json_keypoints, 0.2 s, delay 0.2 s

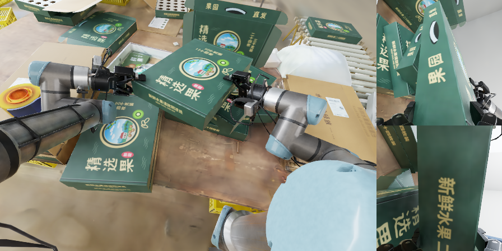R 558 -264 316, 78 51 -37, 27 26 93, 76. L 591 53 316, 7 -96 -27, -25 -28 93, 79. Camera 77 3 767, 56 -16 -81, -16 -98 8
{"right": {"points": [465.0, -324.6, 360.6, 545.2, -276.5, 271.4, 571.3, -251.2, 360.1]}, "left": {"points": [582.3, 168.6, 348.7, 578.3, 39.6, 361.9, 603.3, 67.3, 270.3]}}

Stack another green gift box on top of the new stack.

{"right": {"points": [463.5, -302.5, 361.9, 545.2, -243.4, 290.6, 559.6, -226.9, 344.7]}, "left": {"points": [549.5, 194.5, 350.8, 558.3, 71.6, 344.8, 571.9, 88.6, 291.5]}}
